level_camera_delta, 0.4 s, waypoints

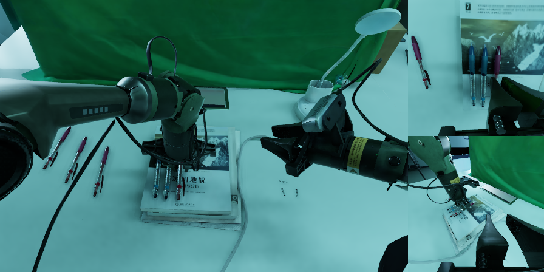R 148 348 328, -70 39 59, 65 1 76, 35. L -33 457 335, -2 99 15, 100 2 1, 16. Camera 518, 3 73 68, 100 -4 0

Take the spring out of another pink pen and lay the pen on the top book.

R500500500500500500501 L459468506500500500498
